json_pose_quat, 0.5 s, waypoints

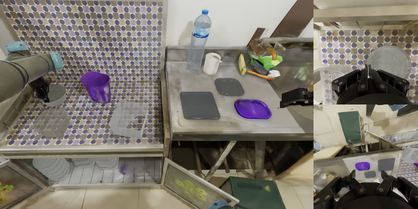R 383 -362 422, 48 2 -87, -1 100 2, 88. L 574 695 73, -8 -3 -100, 98 17 -8, 5. Camera 3 -8 773, 67 9 -73, 15 -99 2
{"right": {"position": [0.383, -0.362, 0.422], "rotation": [0.250, -0.001, 0.968, 0.010], "gripper": 0.088}, "left": {"position": [0.574, 0.695, 0.073], "rotation": [0.021, -0.642, -0.766, 0.037], "gripper": 0.005}}

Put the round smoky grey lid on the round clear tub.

{"left": {"position": [0.575, 0.695, 0.070], "rotation": [0.020, -0.642, -0.766, 0.034], "gripper": 0.019}}
